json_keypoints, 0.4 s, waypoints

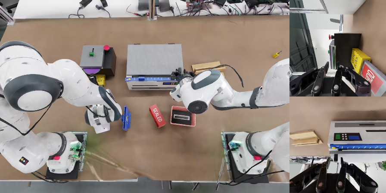R 391 -152 189, 78 -1 -63, 2 100 0, 39. L 400 375 114, 97 26 1, 1 0 -100, 31. Camera -14 35 938, 32 2 -95, 0 -100 -2
{"right": {"points": [297.6, -150.8, 264.5, 390.2, -181.7, 188.8, 391.3, -122.6, 189.0]}, "left": {"points": [283.9, 344.4, 112.9, 400.0, 375.5, 88.6, 399.7, 375.3, 139.1]}}

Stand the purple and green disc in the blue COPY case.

{"right": {"points": [297.6, -150.8, 264.5, 390.2, -181.9, 188.8, 391.3, -122.4, 189.0]}, "left": {"points": [308.6, 349.9, 113.9, 424.7, 379.2, 88.0, 425.2, 378.8, 138.0]}}
